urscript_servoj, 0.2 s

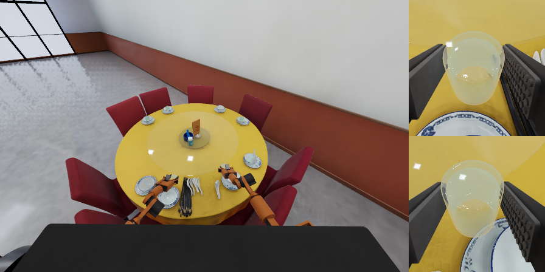R joints 122 -94 -107 -44 -9 27 19, 635 -152 127, 76 8 -65, 11 -99 0, 45. L joints -81 -95 115 -83 28 30 -25, 549 225 124, 74 -18 -65, -23 -97 0, 47. Torso joints 180. Base. Camera 54 3 1007, 73 0 -68, 1 -100 1
servoj([2.1252, -1.6411, -1.8708, -0.7683, -0.1610, 0.4775, 0.3340]) # right
rq_move(97) # right
servoj([-1.4127, -1.6668, 2.0044, -1.4434, 0.4961, 0.5185, -0.4447]) # left
rq_move(90) # left
set_torso([0.180])
set_base([0.000, 0.000, 0.0000])

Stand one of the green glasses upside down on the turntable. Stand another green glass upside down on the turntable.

servoj([2.1480, -1.6437, -1.8885, -0.7399, -0.1298, 0.4666, 0.3114]) # right
rq_move(134) # right
servoj([-1.4483, -1.6589, 2.0185, -1.4093, 0.4996, 0.5177, -0.4856]) # left
rq_move(120) # left
set_base([0.000, 0.000, 0.0001])
